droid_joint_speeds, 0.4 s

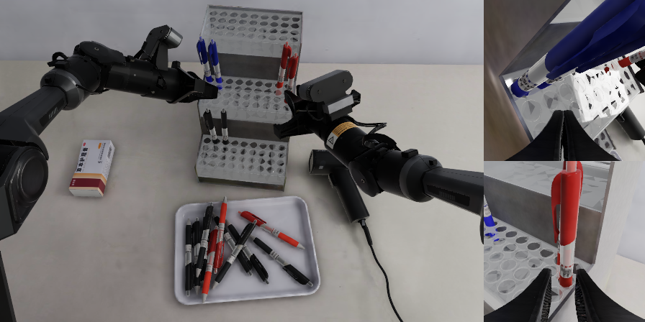R joints 24 114 -59 -11 -31 7, 491 -63 176, 82 49 -29, 51 -86 -1, 18. L joints -5 129 -98 -65 57 54, 504 96 165, 30 -78 -55, -53 -62 58, 0. Camera 12 5 718, 52 4 -85, 4 -100 -2

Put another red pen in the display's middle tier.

[0.01, -0.34, 0.18, 0.09, 0.56, -0.16, 0.82, 0.00, 0.00, 0.00, 0.00, 0.00, 0.00, 1.00]
